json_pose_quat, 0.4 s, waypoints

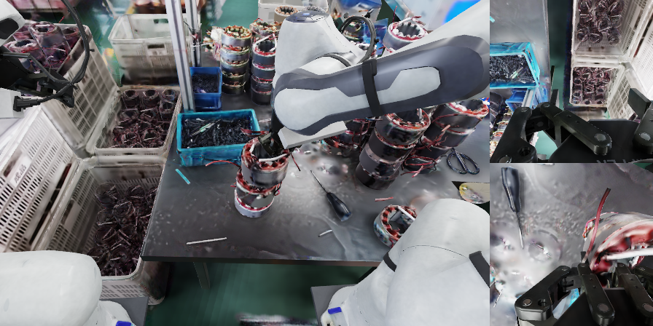R 341 -140 216, 1 -3 -100, -30 95 -3, 25. L 349 356 383, 45 -3 -89, -1 100 -4, 88. Camera -105 -1 719, 65 -6 -76, -6 -100 3
{"right": {"position": [0.341, -0.140, 0.216], "rotation": [0.001, -0.150, 0.989, -0.016], "gripper": 0.025}, "left": {"position": [0.349, 0.356, 0.383], "rotation": [0.231, -0.007, 0.973, -0.017], "gripper": 0.088}}

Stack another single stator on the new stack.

{"right": {"position": [0.350, -0.125, 0.192], "rotation": [0.003, -0.141, 0.990, 0.000], "gripper": 0.000}}
